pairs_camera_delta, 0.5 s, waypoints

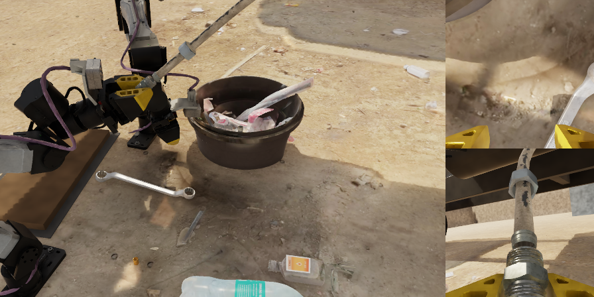R -146 -113 748, 92 -37 -12, 18 68 -71, 23. L -135 -32 1071, 28 77 58, 23 53 -82, 41. Camera 743, 0 -81 -59

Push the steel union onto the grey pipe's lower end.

R: position x=+0 y=-3 z=-4 rotation rx=+0.5 ry=+0.2 rz=-0.5 grip=-23 | L: position x=+25 y=-56 z=-32 rotation rx=-3.7 ry=-12.8 rz=-7.0 grip=+1
